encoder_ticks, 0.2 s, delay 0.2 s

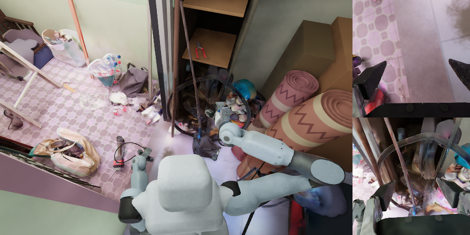R joints 100 26 -116 135 140 -11 53, 508 -227 663, 86 2 -51, 3 -100 1, 75. L joints 73 -86 -36 -100 52 38 49, 443 245 120, 51 -4 -86, -53 -80 -28, 101. Camera -81 24 1535, 52 -3 -85, -7 -100 -1
3182,2347,727,3582,3646,1928,2648,75,2876,1066,1637,912,2637,2478,2607,101

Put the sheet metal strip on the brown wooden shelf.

3182,2347,727,3582,3646,1928,2648,76,2683,1081,1413,1096,2828,2478,2688,101
